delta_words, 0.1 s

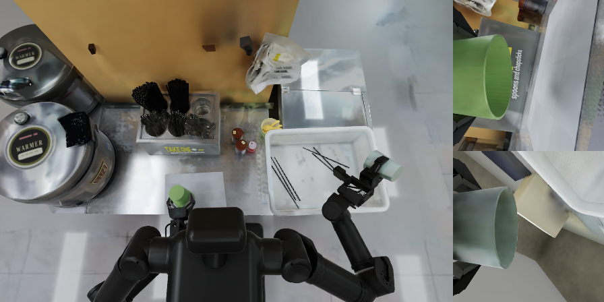R 648 1008 259, 80 6 60, -29 -83 47, 88. L -225 1212 169, -1 21 98, -98 20 -5, 91. Camera 1334, -1 95 30, 100 1 0

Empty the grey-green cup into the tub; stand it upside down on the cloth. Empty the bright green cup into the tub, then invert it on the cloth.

R tipaway 0 close 24 L left 1 tipaway 0 close 27
